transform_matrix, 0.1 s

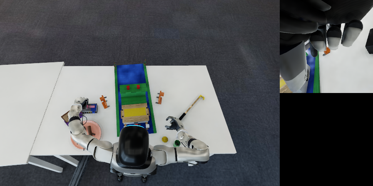R 242 -198 95, 10 70 -70, -99 15 1, 36, tips -14 -73 126, -14 -122 125, -1 -83 78, 13 -85 73, 29 -88 66. L 347 341 57, 4 -34 -94, 99 11 0, 28, tips 20 69 134, 19 110 132, 19 80 82, 32 83 74, 44 86 63. Camera -161 -29 1119, 51 1 -86, 5 -100 2
right matrix: -0.108 -0.989 0.102 0.242 -0.694 0.149 0.705 -0.198 -0.712 0.006 -0.702 0.095; gripper: 0.036; thumb: -0.014 -0.073 0.126; index: -0.014 -0.122 0.125; middle: -0.001 -0.083 0.078; ring: 0.013 -0.085 0.073; little: 0.029 -0.088 0.066
left matrix: -0.108 0.993 0.039 0.347 0.935 0.115 -0.336 0.341 -0.338 0.000 -0.941 0.057; gripper: 0.028; thumb: 0.020 0.069 0.134; index: 0.019 0.110 0.132; middle: 0.019 0.080 0.082; ring: 0.032 0.083 0.074; little: 0.044 0.086 0.063

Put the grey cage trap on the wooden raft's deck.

right matrix: -0.108 -0.989 0.103 0.242 -0.694 0.149 0.704 -0.198 -0.712 0.005 -0.702 0.095; gripper: 0.039; thumb: -0.013 -0.074 0.125; index: -0.014 -0.121 0.125
left matrix: -0.105 0.994 0.034 0.346 0.938 0.110 -0.328 0.343 -0.330 -0.003 -0.944 0.057; gripper: 0.033; thumb: 0.020 0.070 0.134
